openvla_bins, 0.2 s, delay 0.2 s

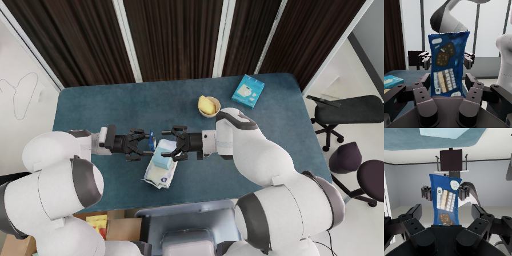R -114 62 981, -100 5 3, 2 87 -49, 85. L -165 68 994, 100 3 1, -2 87 -48, 60. Camera 1179, 1 -46 -89

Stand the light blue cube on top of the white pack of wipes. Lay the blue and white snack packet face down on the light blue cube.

128 128 128 128 127 128 255 134 128 128 128 128 128 182
